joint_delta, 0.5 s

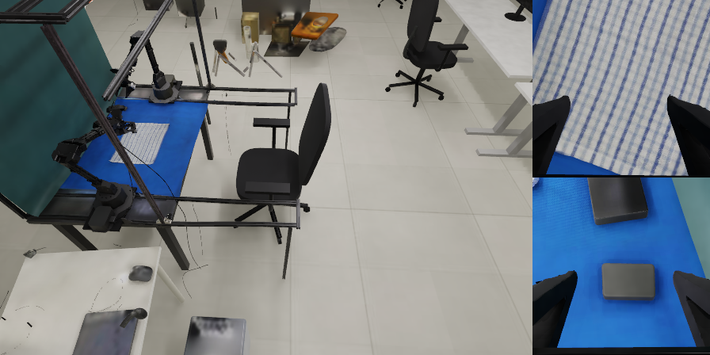R joints -105 2 53 -116 -69 38, 253 -355 92, 11 85 -52, 99 -12 1, 66. L joints -7 -16 36 24 40 -43, 10 106 180, 21 -54 -81, -93 -36 0, 66. Camera -878 1291 1326, 4 -62 -78, -100 -7 0

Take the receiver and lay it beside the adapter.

R498500497500499500501 L500500500500500500501
